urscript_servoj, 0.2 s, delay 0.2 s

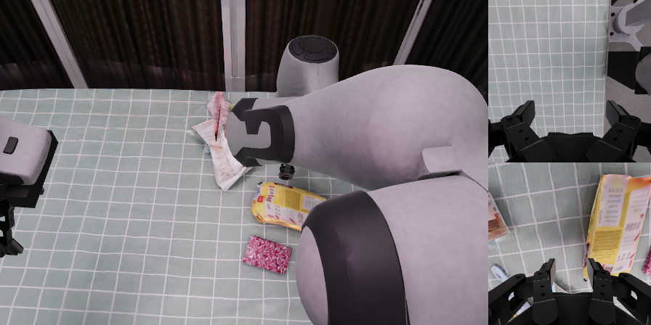R joints 10 21 1 -124 2 145 61, 555 -135 81, 0 3 -100, -99 10 1, 40. L joints 0 -40 -1 -154 0 111 44, 318 245 290, -5 1 -100, -100 0 5, 85. Camera 84 -80 887, 50 3 -86, 7 -100 0
servoj([0.1725, 0.3678, 0.0258, -2.1622, 0.0357, 2.5322, 1.0571]) # right
rq_move(136) # right
servoj([-0.0066, -0.7000, -0.0089, -2.6957, 0.0003, 1.9431, 0.7696]) # left
rq_move(0) # left

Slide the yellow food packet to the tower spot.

servoj([0.2260, 0.5272, -0.0003, -2.0590, -0.0032, 2.5851, 1.1354]) # right
rq_move(134) # right
